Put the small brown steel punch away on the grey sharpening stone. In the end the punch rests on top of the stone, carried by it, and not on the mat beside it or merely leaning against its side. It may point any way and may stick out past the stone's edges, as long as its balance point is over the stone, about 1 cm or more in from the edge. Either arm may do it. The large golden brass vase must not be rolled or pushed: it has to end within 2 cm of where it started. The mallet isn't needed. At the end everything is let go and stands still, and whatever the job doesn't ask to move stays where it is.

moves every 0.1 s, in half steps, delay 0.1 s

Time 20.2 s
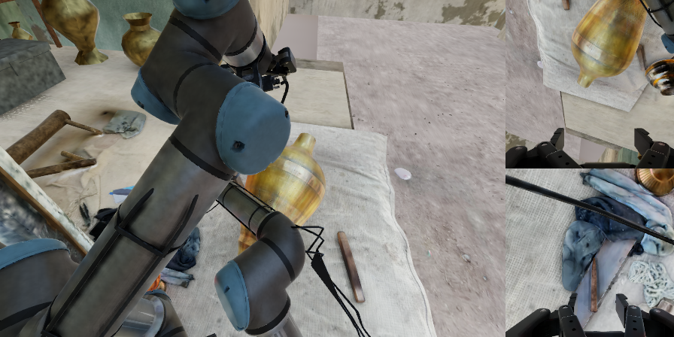C545 R426722390499600500403499476052 L511561385528567568405529511087

hold
hold
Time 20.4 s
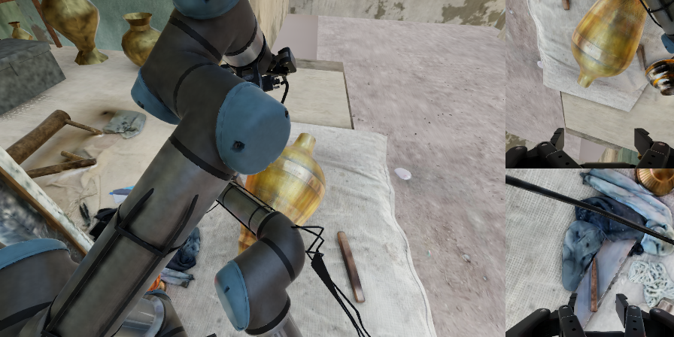C545 R426722390499600500403499476052 L511561385528567568405529511087

hold
hold
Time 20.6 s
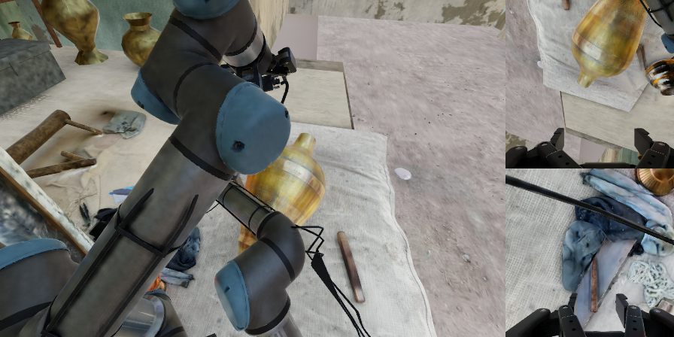C545 R426722390499600500403499476052 L511561385528567568405529511087

done
